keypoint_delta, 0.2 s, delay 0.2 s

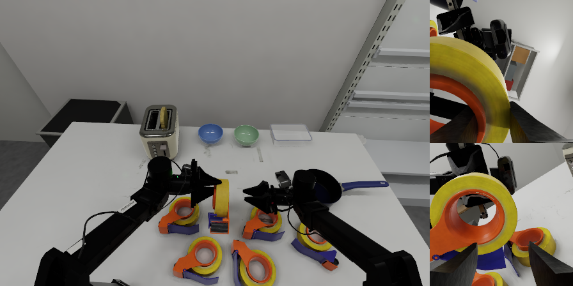R 117 614 353, -100 3 8, 8 52 85, 49. L 21 545 343, 100 4 -2, 4 -95 30, 26. Camera 802, 1 72 70, 100 -2 0

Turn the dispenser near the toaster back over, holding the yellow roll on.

R495501500501492494499496503 L505499500498517483501467500
